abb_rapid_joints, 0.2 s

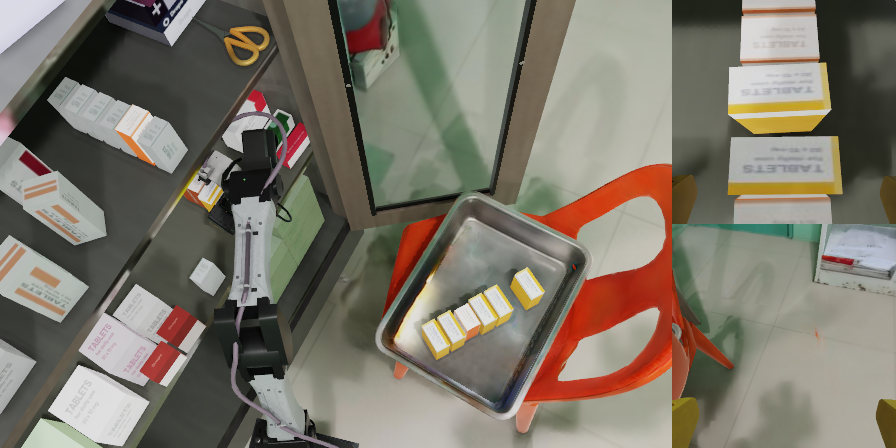R joints -63 92 96 -60 -48 -49, 279 -503 320, 84 1 -55, 2 -100 1, 94. L joints 17 116 110 -61 -32 -50, 425 447 210, 17 61 -78, 96 -28 -1, 93. Camera -3 -1 1289, 35 20 -92, 23 -96 -12
T_ROB_R: MoveAbsJ [-63.0,91.6,95.6,-60.4,-48.3,-48.8], vmax, fine, tool0;
T_ROB_R: g_MoveTo 94.0;
T_ROB_L: MoveAbsJ [16.6,115.8,110.3,-61.3,-31.5,-50.2], vmax, fine, tool0;
T_ROB_L: g_MoveTo 93.0;

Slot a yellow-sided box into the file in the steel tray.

T_ROB_L: MoveAbsJ [19.1,117.3,110.2,-58.1,-32.9,-47.5], vmax, fine, tool0;
T_ROB_L: g_MoveTo 94.0;
